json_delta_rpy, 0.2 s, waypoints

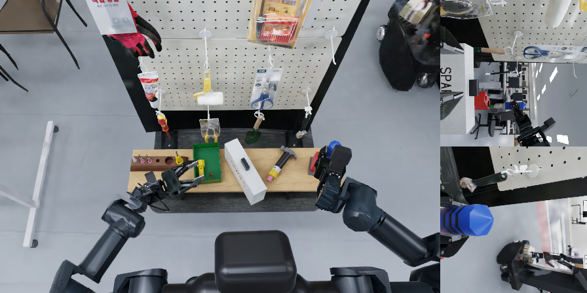R 451 -307 379, 84 -32 -44, -35 -93 0, 34. L 419 140 322, 42 -91 4, -91 -42 -2, 50. Camera 15 48 1322, 44 1 -90, -1 -100 -2

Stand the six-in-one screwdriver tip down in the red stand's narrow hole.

{"right": {"position": {"x": 0.0, "y": -0.2, "z": -0.2}, "grip": 0.00}, "left": {"position": {"x": 0.0, "y": 3.0, "z": -15.8}, "rotation": {"roll": 1.5, "pitch": 2.0, "yaw": 0.5}}}
